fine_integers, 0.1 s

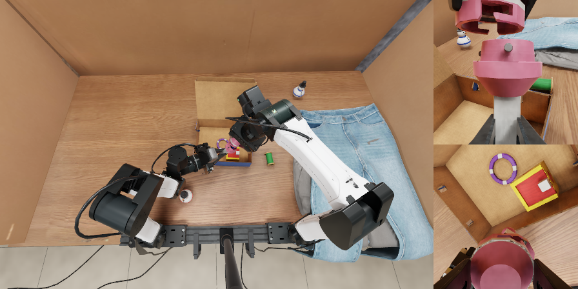R 300 -42 206, 14 34 -93, -62 -70 -34, 40. L 281 2 134, 36 -92 -16, -93 -35 -11, 16. Camera 43 25 826, 36 0 -93, -3 -100 -1
29956,-4174,20596,-26001,9579,-196,4011,28127,204,13355,15825,-12097,14466,1578

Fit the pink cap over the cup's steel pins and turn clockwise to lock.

28931,-4336,20631,-25912,9513,6,2879,28138,207,13342,15827,-12099,14465,0
